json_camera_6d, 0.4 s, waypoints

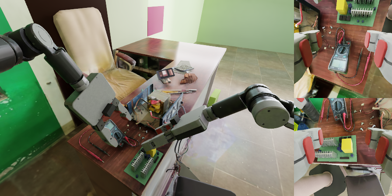R 23 182 626, -68 46 57, 51 -26 82, 106. L -113 138 601, 31 66 69, -40 75 -53, 106. Base. Camera 617, 0 -82 -58
{"right": {"position": [0.023, 0.182, 0.626], "rotation": [-0.528, -0.848, 0.055, 0.507, -0.262, 0.821], "gripper": 0.106}, "left": {"position": [-0.113, 0.138, 0.601], "rotation": [0.860, 0.112, -0.498, -0.405, 0.745, -0.530], "gripper": 0.106}, "base": [0.000, 0.000, 0.000]}

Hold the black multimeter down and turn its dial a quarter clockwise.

{"right": {"position": [0.023, 0.182, 0.626], "rotation": [-0.529, -0.847, 0.054, 0.506, -0.263, 0.821], "gripper": 0.106}, "left": {"position": [-0.112, 0.139, 0.601], "rotation": [0.860, 0.112, -0.498, -0.405, 0.745, -0.530], "gripper": 0.106}, "base": [0.002, 0.020, -0.019]}
